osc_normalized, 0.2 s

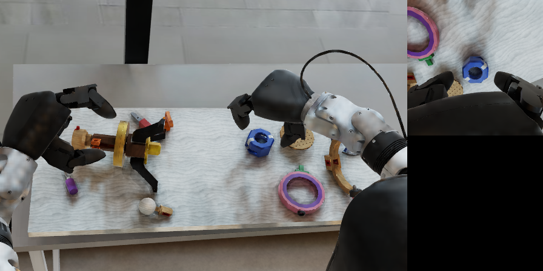R 401 -39 104, 0 -1 -100, 48 88 -1, 59, tips -24 63 126, -23 131 118, -53 60 56. L 316 222 203, 23 -80 -55, 74 -23 63, 42, tips 4 57 129, 4 108 133, 42 40 58. Camera -135 202 780, 61 -16 -78, -8 -99 14

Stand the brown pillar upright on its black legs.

[0.000, 0.000, 0.000, 0.000, 0.000, 0.000, -0.38, 0.000, 0.000, 0.000, 0.000, 0.000, 0.000, 0.000, 0.000, 0.000, 0.028, 0.036, -0.073, 0.075, -0.137, 0.136, 0.19, 0.000, 0.000, 0.000, 0.000, 0.000, 0.000, 0.000, 0.000, 0.000]
